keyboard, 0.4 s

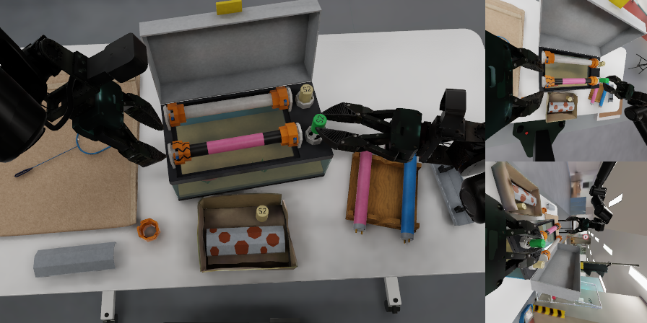R 139 662 373, -97 10 24, 24 -1 97, 23. L -148 643 326, 49 87 3, 18 -7 -98, 54. Camera 824, -1 91 41, 100 1 0

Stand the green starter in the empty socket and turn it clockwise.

R> a1 f4 e1 x7 L> x1
